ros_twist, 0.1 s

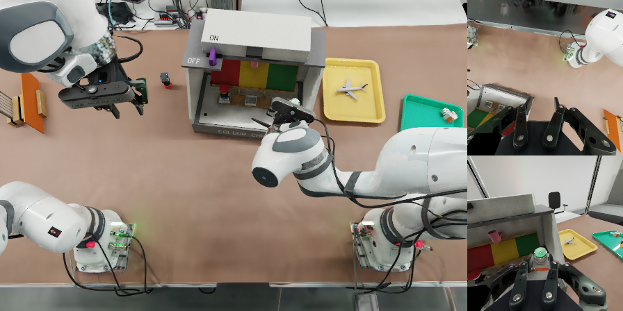R 365 -174 285, 83 -34 -45, -41 -91 -6, 37. L 237 282 480, -14 -1 -99, -16 99 1, 52. Camera -88 16 1042, 35 1 -94, 0 -100 -1

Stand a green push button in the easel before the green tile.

right_twist: {linear: {x: 0.098, y: 0.021, z: -0.116}, angular: {x: -0.16, y: -0.20, z: 0.46}}
right_gripper: {position: 0.000}
left_twist: {linear: {x: 0.004, y: -0.004, z: -0.001}, angular: {x: 0.04, y: -0.01, z: -0.02}}
left_gripper: {position: 0.052}
